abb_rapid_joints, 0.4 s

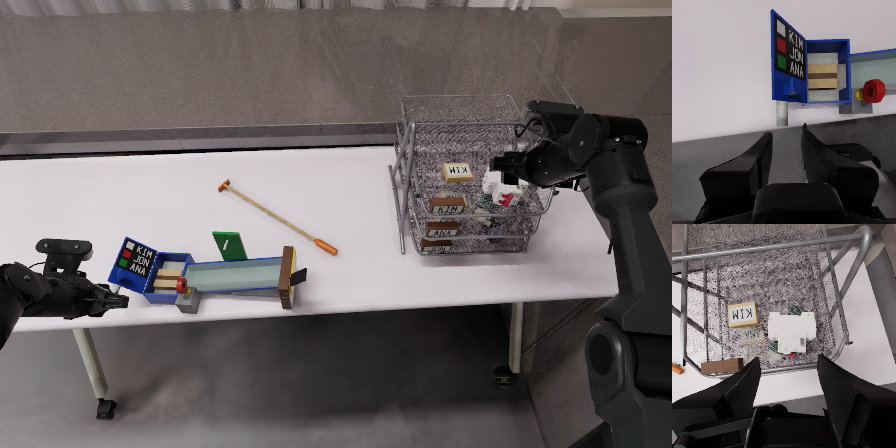R joints -10 100 -104 3 65 -2, 458 -359 262, 52 -6 -85, -12 -99 0, 59. L joints 21 87 -52 -16 41 39, 318 395 116, 38 -1 -93, -11 -99 -3, 30. Camera 7 -2 773, 57 -4 -82, -4 -100 1
T_ROB_R: MoveAbsJ [-9.8,100.3,-104.1,2.9,64.8,-2.4], vmax, fine, tool0;
T_ROB_R: g_MoveTo 59.0;
T_ROB_L: MoveAbsJ [21.0,87.1,-52.3,-16.4,40.6,39.2], vmax, fine, tool0;
T_ROB_L: g_MoveTo 30.3;

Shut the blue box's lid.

T_ROB_R: g_MoveTo 59.9;
T_ROB_L: MoveAbsJ [21.0,88.2,-52.3,-18.0,37.9,39.3], vmax, fine, tool0;
T_ROB_L: g_MoveTo 29.7;
